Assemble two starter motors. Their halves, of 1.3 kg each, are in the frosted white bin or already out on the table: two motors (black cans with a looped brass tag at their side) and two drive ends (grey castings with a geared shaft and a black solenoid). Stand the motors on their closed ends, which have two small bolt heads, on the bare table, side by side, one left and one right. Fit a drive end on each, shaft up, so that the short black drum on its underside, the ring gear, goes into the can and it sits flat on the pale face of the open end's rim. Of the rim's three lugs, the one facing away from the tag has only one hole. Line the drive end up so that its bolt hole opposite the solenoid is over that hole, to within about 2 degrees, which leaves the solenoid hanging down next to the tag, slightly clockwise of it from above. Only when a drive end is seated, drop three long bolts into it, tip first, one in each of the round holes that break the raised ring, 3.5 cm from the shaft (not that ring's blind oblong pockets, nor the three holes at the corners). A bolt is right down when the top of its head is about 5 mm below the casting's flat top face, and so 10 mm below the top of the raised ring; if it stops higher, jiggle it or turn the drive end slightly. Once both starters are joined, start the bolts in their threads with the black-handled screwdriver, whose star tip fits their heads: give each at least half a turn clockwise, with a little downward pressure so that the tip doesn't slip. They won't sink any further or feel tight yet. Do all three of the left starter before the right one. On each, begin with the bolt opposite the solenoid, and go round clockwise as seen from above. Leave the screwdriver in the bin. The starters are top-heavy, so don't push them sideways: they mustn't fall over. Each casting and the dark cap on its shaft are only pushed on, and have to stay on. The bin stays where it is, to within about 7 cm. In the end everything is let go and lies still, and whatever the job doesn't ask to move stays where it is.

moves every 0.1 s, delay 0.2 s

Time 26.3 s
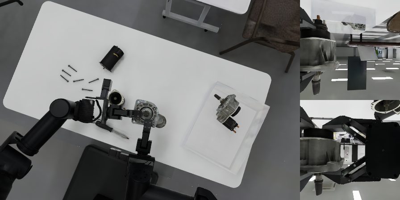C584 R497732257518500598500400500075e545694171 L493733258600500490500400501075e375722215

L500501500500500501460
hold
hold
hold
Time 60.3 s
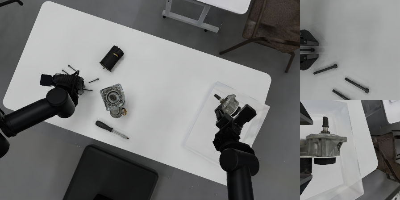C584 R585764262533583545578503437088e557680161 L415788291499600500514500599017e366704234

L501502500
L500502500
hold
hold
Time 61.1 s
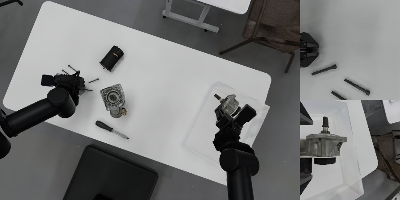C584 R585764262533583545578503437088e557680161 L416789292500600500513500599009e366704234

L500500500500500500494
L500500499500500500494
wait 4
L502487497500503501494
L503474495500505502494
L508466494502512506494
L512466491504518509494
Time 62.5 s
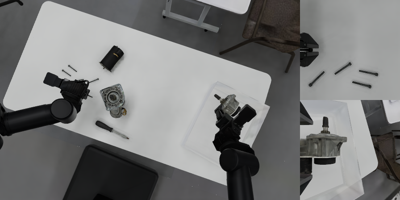C584 R585764262533583545578503437088e557680161 L420774284485599507542500591008e364697239

L514473486510526511494e505471518
L514471489512527510494
L514474488511527509494
L513475487511526508494
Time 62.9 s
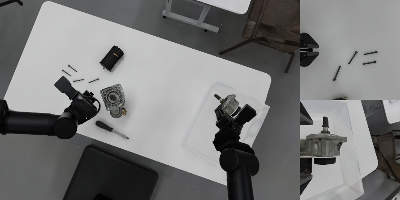C584 R585764262533583545578503437088e557680161 L427764278476593526574500568008e365688244

L514474487513526506494
L515473487514527505494
L514474486514527505494e510468511
L515474486514527504494e510470510
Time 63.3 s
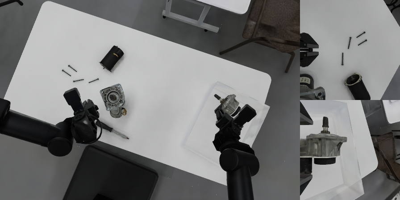C584 R585764262533583545578503437088e557680161 L432754272482584550594499535008e367679249

L516472486514526502494
L516472484514526501494
L516472482514525499494
L516471482513524498494
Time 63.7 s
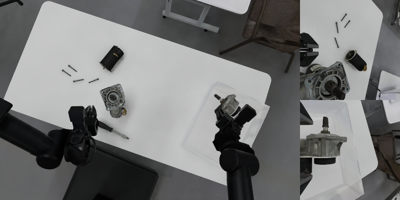C584 R585764262533583545578503437088e557680161 L439744265503572570600499496008e369669252

L514475484509518498494
L512478487507514498494
L507487494504508499494
L501495500
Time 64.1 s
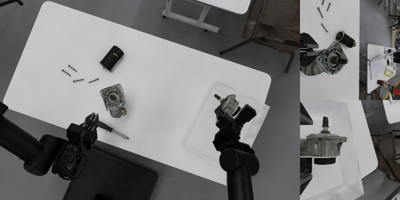C584 R585764262533583545578503437088e557680161 L446734257528560575594500466008e368663252

L500497502
L501498501
L501498501
L501498501
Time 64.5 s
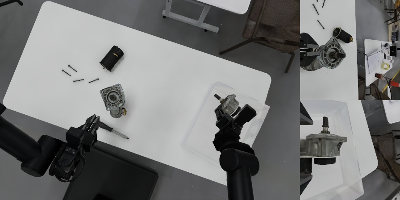C584 R585764262533583545578503437088e557680161 L447732256531558575592500462008e367663252

L501498501
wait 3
L503499507508500497494
L506499514515500494494
L504506515517499493494
L499507518518496491494
L500509516519497492494e487551476
L502509515519498492494
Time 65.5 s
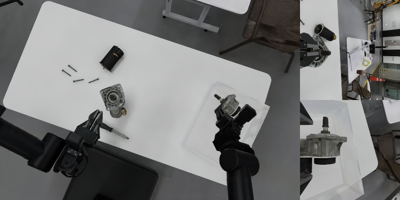C584 R585764262533583545578503437088e557680161 L451729262538534586592500460008e361677247

L503508515517498493494
L505506516515499494494e504528485
L504511514507499497494e499524485
L501518510
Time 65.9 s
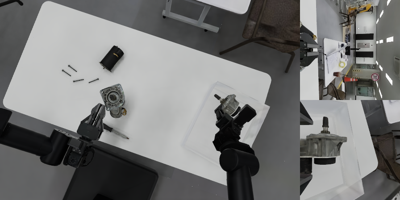C584 R585764262533583545578503437088e557680161 L453729269539503592592500461008e360692241

L501511504
L500504501
Le497503497
hold
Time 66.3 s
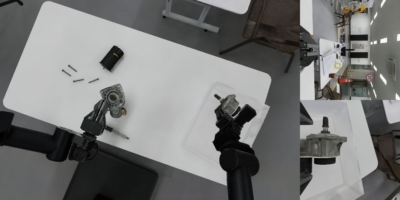C584 R585764262533583545578503437088e557680161 L453733272538500593593500462008e360697237

L498502500
hold
hold
L500504500
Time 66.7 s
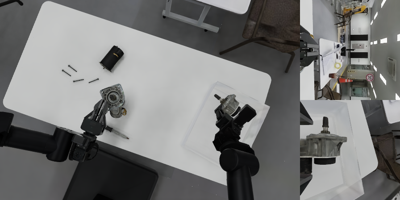C584 R585764262533583545578503437088e557680161 L454733272538500593593500462008e360698237

L500507499
L500506499
L500506499e492512487
L501507500e491515484
L497509501
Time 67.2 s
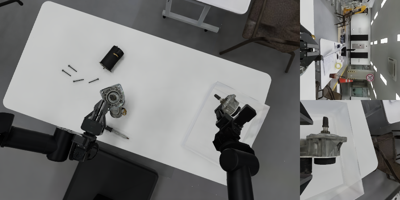C584 R585764262533583545578503437088e557680161 L453735272538500593593500462008e360699236

L498508500
L500506500
L501505500e495509489
L501505500e494511487
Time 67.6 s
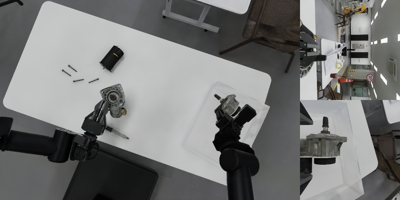C584 R585764262533583545578503437088e557680161 L453738272538500593593500462008e358703231

L499508500
L499507500
L500505500
L500506501
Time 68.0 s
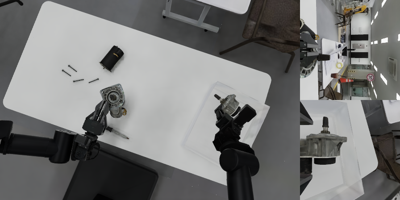C584 R585764262533583545578503437088e557680161 L453740272538500593593500462008e357706228

L501505500e497508489
L501503500e496507490
L499502500
hold
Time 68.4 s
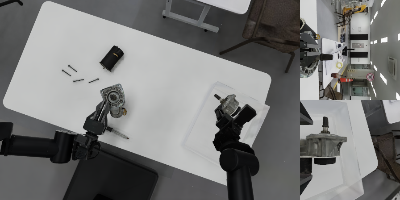C584 R585764262533583545578503437088e557680161 L453742272538499592592500462008e357708226

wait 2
L500500500500500501514
L500500500500500501511
L500500500500500500508
hold
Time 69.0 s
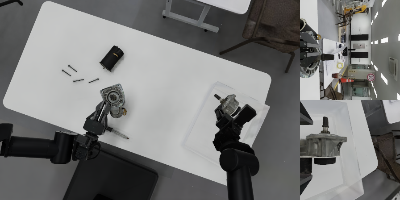C584 R585764262533583545578503437088e557680161 L453742272538500593593500462013e357709225

hold
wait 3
L494494493
L488487486
L474500498
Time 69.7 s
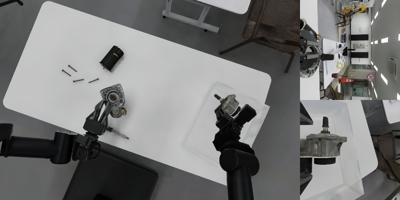C584 R585764262533583545578503437088e557680161 L453742272538500593593500462017e356708225

L462515513e473496485
L454529526e476499483
L452535532
L465528526496495498500
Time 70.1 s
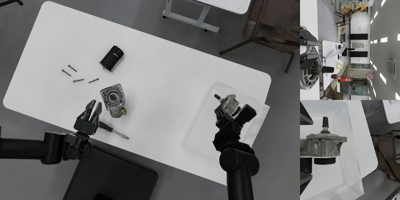C584 R585764262533583545578503437088e557680161 L442743274539499592592500461017e349706223

L477518516493490495500
L488511509489487490500
L488511509485483487500
L490509508484482486500
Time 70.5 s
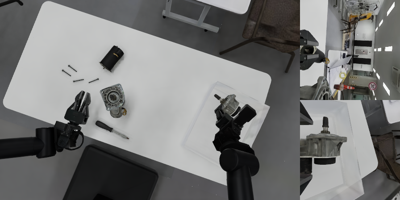C584 R585764262533583545578503437088e557680161 L429753284529505595595492471017e347707220

L491508507484482485500
L492507507484481485500e509512491
L492507506484481485500e510512491
L491508505483480485500
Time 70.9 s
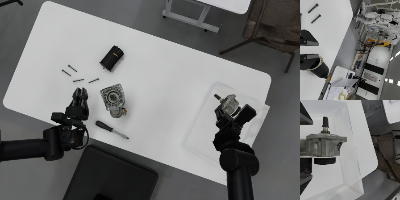C584 R585764262533583545578503437088e557680161 L424758288506525597595469502017e350711218

L491507506483480485500
L494505507484481485500
L494505508485481485500
L494504508485480485500e514508497
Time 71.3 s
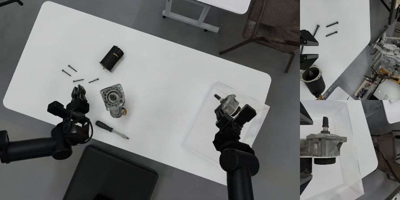C584 R585764262533583545578503437088e557680161 L419762290486550586581456539017e355714217

L493504508484480485500e514508497
L491507506483480485500
L491507507484480485500
L492506509485480485500
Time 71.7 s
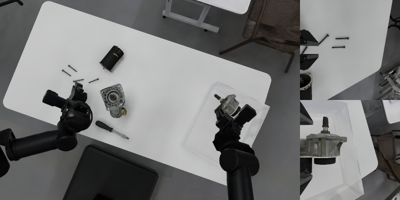C584 R585764262533583545578503437088e557680161 L416765293477573565555455570017e361717217

L491505509485480486500
L491505509484480486500
L491506510484480485500
L491506512485480486500
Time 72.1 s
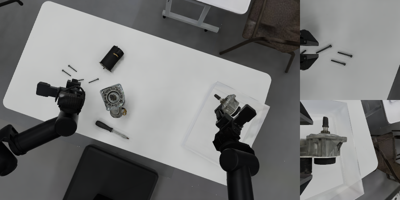C584 R585764262533583545578503437088e557680161 L412769295479590537523467592017e366717220

L490506512485480487500
L491506511487482488500
L491507511488485489500
L494513508493491493500e505491512
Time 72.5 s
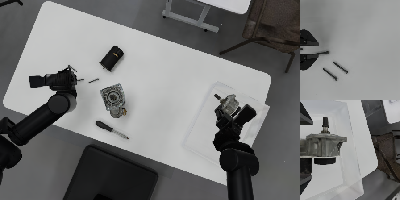C584 R585764262533583545578503437088e557680161 L408774298492599510491489599017e370713226

L494516508497495497500e502492509
L495510504
L498502502
L502500500
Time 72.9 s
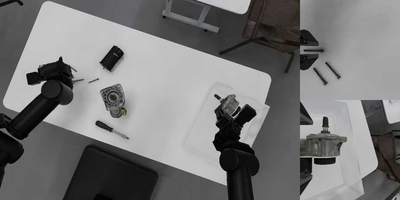C584 R585764262533583545578503437088e557680161 L405779301500600500478500598017e373711230

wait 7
L500508500
L499516500500501500500
L498519498
L497517498
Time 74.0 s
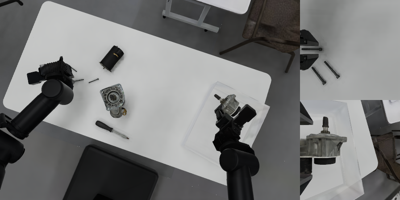C584 R585764262533583545578503437088e557680161 L405781302500600500479500598017e374711230

L498512499e499498502
L498509499e497496503
L496504502
L497503501
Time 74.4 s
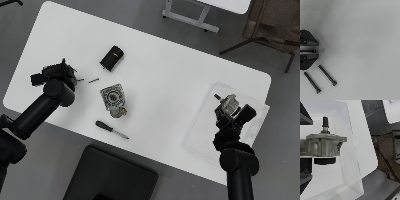C584 R585764262533583545578503437088e557680161 L406788301501600500480501598017e375711230

L498503501
L500503501
L500501501
hold
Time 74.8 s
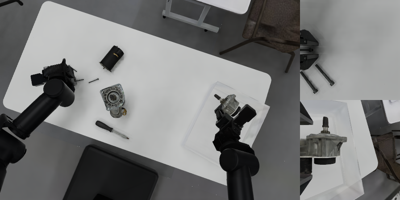C584 R585764262533583545578503437088e557680161 L405789301500600500479500598017e375711230

L499500500500500500483
L499500500500500500483
L499500500500500500492
L499500500500500500493
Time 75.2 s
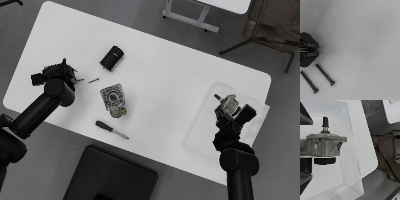C584 R585764262533583545578503437088e557680161 L405789301500600500480500598009e375711230

L499500500500500500493
L499500500500500500493
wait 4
L502485498502503500493
L505470496503505500493
L511463492508513500493
L517463488511519500493
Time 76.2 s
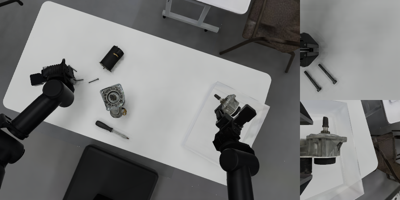C584 R585764262533583545578503437088e557680161 L405785301500600501482499598008e372710229

L519465482513523501493
L521464482515526501493e462486495
L521467481515527502493e464482498
L519467483516527503493
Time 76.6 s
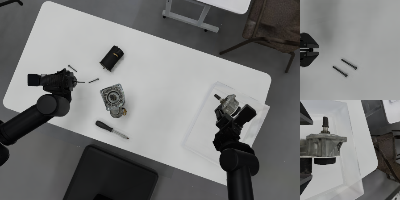C584 R585764262533583545578503437088e557680161 L413769296503598519509481598008e359709226

L520468484516526503493
L518470484516525504493
L518471484516525506493
L518471484516525507493
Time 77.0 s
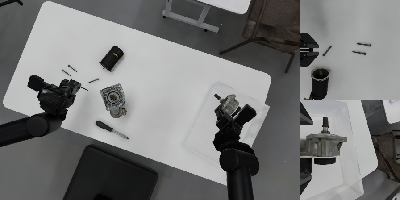C584 R585764262533583545578503437088e557680161 L421755290510591539546461580008e347702225

L521471484516525508493
L521472484516524509493
L524475480515523510493
L526477479516523512493
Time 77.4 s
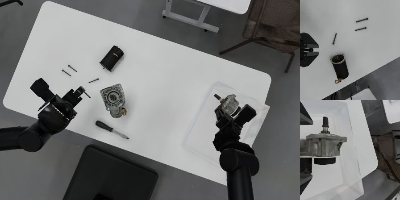C584 R585764262533583545578503437088e557680161 L429743284519581555574452546008e341697225

L532481476516522514493
L534484475516520516493
L541490470516518517493
L544493468516516519493
